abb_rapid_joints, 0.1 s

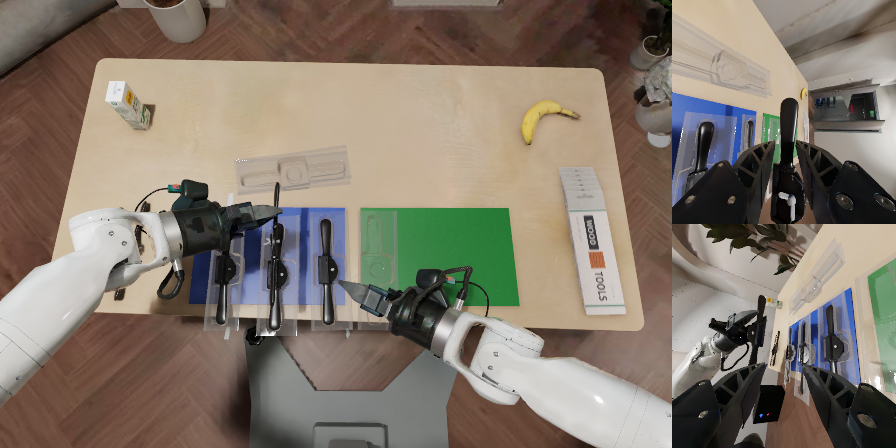R joints -20 -33 -18 -111 139 0 8, 397 24 151, 41 86 -32, 11 -39 -91, 43. L joints 11 -25 13 -84 -144 37 -12, 506 165 174, 40 -80 -45, 4 -47 88, 24. Camera 293 32 854, 29 3 -96, 7 -100 -1
T_ROB_R: MoveAbsJ [-19.6,-33.2,-18.3,-110.7,138.5,-0.4,8.4], vmax, fine, tool0;
T_ROB_R: g_MoveTo 42.8;
T_ROB_L: MoveAbsJ [10.9,-25.4,13.5,-84.3,-144.0,36.5,-11.6], vmax, fine, tool0;
T_ROB_L: g_MoveTo 23.5;

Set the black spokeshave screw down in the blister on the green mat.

T_ROB_R: MoveAbsJ [-22.3,-35.7,-17.2,-105.0,141.9,4.4,17.3], vmax, fine, tool0;
T_ROB_R: g_MoveTo 42.0;
T_ROB_L: MoveAbsJ [15.4,-28.7,13.1,-81.3,-144.8,34.8,-21.2], vmax, fine, tool0;
T_ROB_L: g_MoveTo 0.0;
